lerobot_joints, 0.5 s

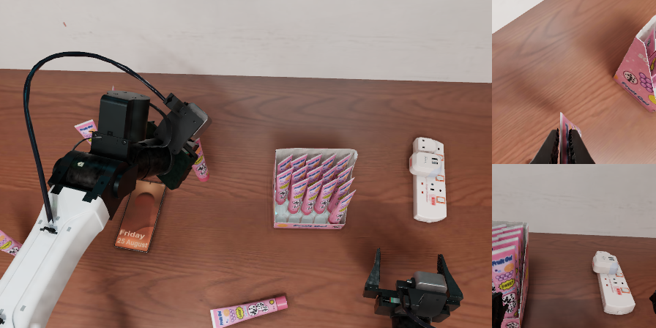R joints 4 1 1 -4 10 -7, 242 -267 196, 99 -12 -6, -11 -98 15, 96. L joints -13 91 81 -37 19 23, 416 109 244, 54 -45 -71, -67 -74 -4, 5. Camera 75 -4 878, 44 2 -90, 4 -100 0
{"right_j1.pos": 4.2, "right_j2.pos": 1.0, "right_j3.pos": 1.5, "right_j4.pos": -4.0, "right_j5.pos": 10.4, "right_j6.pos": -7.3, "right_grip.pos": 100, "left_j1.pos": -13.1, "left_j2.pos": 91.2, "left_j3.pos": 80.6, "left_j4.pos": -37.4, "left_j5.pos": 19.4, "left_j6.pos": 23.4, "left_grip.pos": 5}

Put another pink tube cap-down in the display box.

{"right_j1.pos": 4.2, "right_j2.pos": 1.0, "right_j3.pos": 1.5, "right_j4.pos": -4.0, "right_j5.pos": 10.4, "right_j6.pos": -7.3, "right_grip.pos": 100, "left_j1.pos": -25.5, "left_j2.pos": 85.6, "left_j3.pos": 78.9, "left_j4.pos": -39.1, "left_j5.pos": 18.8, "left_j6.pos": 24.3, "left_grip.pos": 0}
